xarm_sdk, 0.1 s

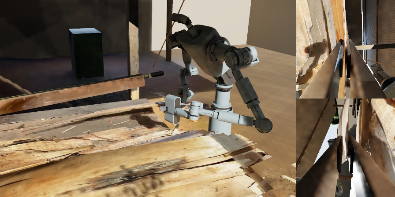R 193 -12 205, 76 65 10, 11 2 -99, 9. L 369 136 264, 25 -97 -8, -9 -10 99, 4. Camera 1007 1670 906, -33 -88 -34, -94 35 0
right.set_servo_cartesian([192.7, -11.6, 204.9, -84.4, -3.4, -49.9])
right.set_gripper_position(84)
left.set_servo_cartesian([369.3, 136.1, 263.6, 94.5, -6.2, 14.0])
left.set_gripper_position(38)

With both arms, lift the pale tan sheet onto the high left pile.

right.set_servo_cartesian([195.6, 1.2, 205.4, -84.4, -3.3, -49.8])
right.set_gripper_position(0)
left.set_servo_cartesian([371.4, 150.0, 262.5, 94.5, -5.9, 14.1])
left.set_gripper_position(0)
